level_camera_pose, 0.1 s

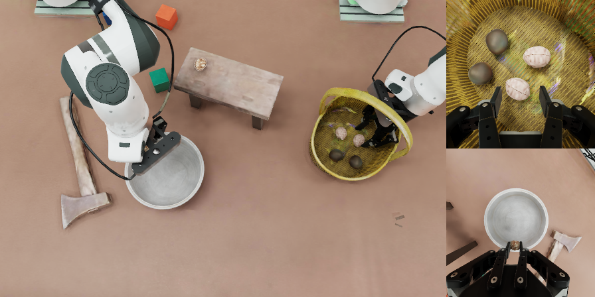R -195 882 289, -2 100 1, -75 -1 -67, 26. L 395 997 361, -41 89 -20, -13 17 98, 55. Camera 1033, -1 95 31, 100 1 0
R451720322498600501425499433026 L599749340459589480487517598055

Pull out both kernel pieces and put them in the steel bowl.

R451739316500600500422500437000 L597751339457588479487517598055
